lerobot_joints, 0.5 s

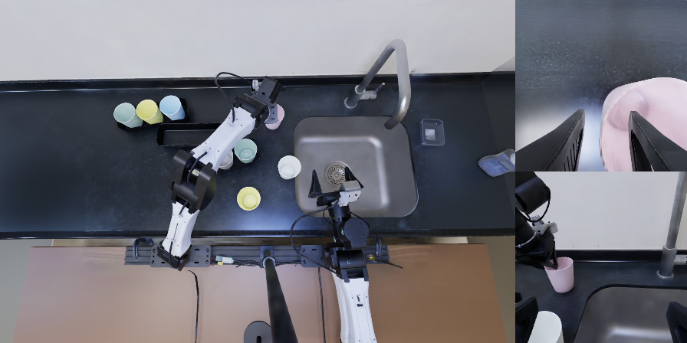R joints 5 1 1 -3 -3 4, 247 -221 180, 99 13 -8, 12 -99 -7, 94. L joints -32 134 117 -47 -8 -29, 486 -31 74, 42 -11 -90, -4 -99 10, 33. Camera 89 -20 875, 23 1 -97, 0 -100 -2
{"right_j1.pos": 4.8, "right_j2.pos": 1.3, "right_j3.pos": 1.5, "right_j4.pos": -3.1, "right_j5.pos": -2.5, "right_j6.pos": 4.0, "right_grip.pos": 100, "left_j1.pos": -32.3, "left_j2.pos": 133.9, "left_j3.pos": 116.8, "left_j4.pos": -47.0, "left_j5.pos": -8.1, "left_j6.pos": -28.7, "left_grip.pos": 35}

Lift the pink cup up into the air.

{"right_j1.pos": 3.6, "right_j2.pos": 9.3, "right_j3.pos": 4.4, "right_j4.pos": 0.4, "right_j5.pos": -8.9, "right_j6.pos": 9.2, "right_grip.pos": 100, "left_j1.pos": -32.3, "left_j2.pos": 133.8, "left_j3.pos": 117.5, "left_j4.pos": -47.8, "left_j5.pos": -8.0, "left_j6.pos": -28.7, "left_grip.pos": 0}
